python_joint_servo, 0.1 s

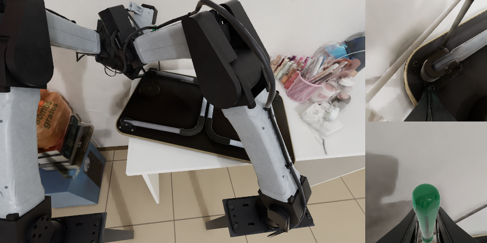R joints 39 136 107 2 62 25, 549 10 169, 88 -42 -22, -43 -90 0, 22. L joints -10 137 99 -20 32 31, 536 68 23, 36 -60 -72, -79 -60 10, 0. Camera -20 -10 460, 57 -10 -82, -11 -99 5
right.servo_j([0.689, 2.382, 1.862, 0.037, 1.084, 0.435])
right.gripper.move(0.022)
left.servo_j([-0.167, 2.389, 1.725, -0.343, 0.555, 0.542])
left.gripper.move(0.000)

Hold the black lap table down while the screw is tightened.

right.servo_j([0.684, 2.361, 1.815, 0.082, 1.049, 0.400])
right.gripper.move(0.000)
left.servo_j([-0.167, 2.404, 1.718, -0.360, 0.544, 0.537])
